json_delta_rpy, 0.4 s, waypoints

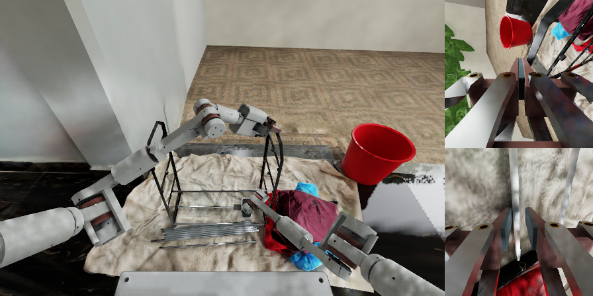R 675 -108 28, 51 -4 -86, 86 -2 51, 19. L 671 -182 559, 40 -73 -55, -25 49 -84, 0. Base. Camera 113 1 1029, 71 0 -71, 0 -100 0

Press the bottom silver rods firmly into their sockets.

{"right": {"position": {"x": -0.3, "y": 0.2, "z": -0.6}, "rotation": {"roll": -0.2, "pitch": 0.5, "yaw": 0.3}, "grip": 0.17}, "left": {"position": {"x": -0.7, "y": 0.5, "z": -3.8}, "rotation": {"roll": 1.4, "pitch": 0.7, "yaw": -0.4}}, "base": {"forward": 0.0, "left": 0.0, "turn_left": 0.1}}
